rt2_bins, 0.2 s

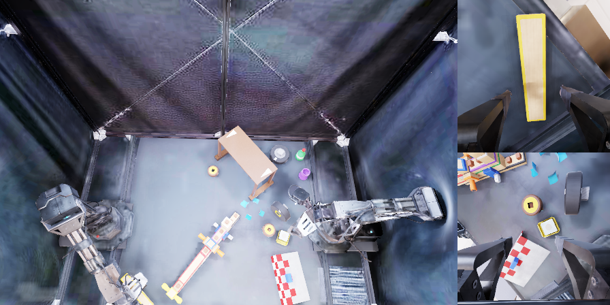R -25 -270 184, -4 41 -91, 64 -69 -34, 57. L -251 317 51, 0 0 -100, -73 68 0, 57. Camera -228 6 1245, 42 -3 -91, 1 -100 3

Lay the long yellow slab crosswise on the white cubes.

0 128 128 128 128 128 128 14 129 128 123 128 128 128 15
